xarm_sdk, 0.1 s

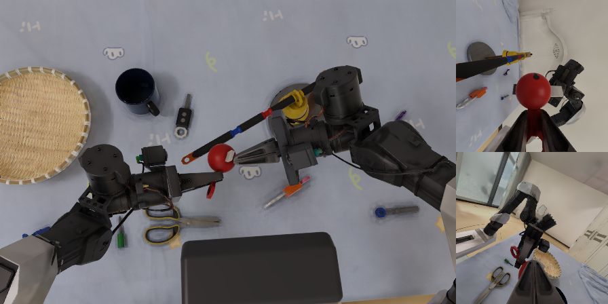R 318 -2 325, -12 96 -25, 84 23 50, 0. L 297 43 284, 11 -99 -13, -5 -13 99, 15. Camera 168 32 1002, 23 -2 -97, -8 -100 0
right.set_servo_cartesian([318.0, -1.6, 324.5, 116.3, -56.2, 164.8])
right.set_gripper_position(0)
left.set_servo_cartesian([297.3, 43.5, 284.3, 97.2, -3.7, 6.1])
left.set_gripper_position(136)

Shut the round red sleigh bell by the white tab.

right.set_servo_cartesian([314.3, -14.9, 321.4, 116.0, -56.2, 165.2])
left.set_servo_cartesian([295.3, 42.5, 284.0, 97.0, -3.9, 5.9])
left.set_gripper_position(0)
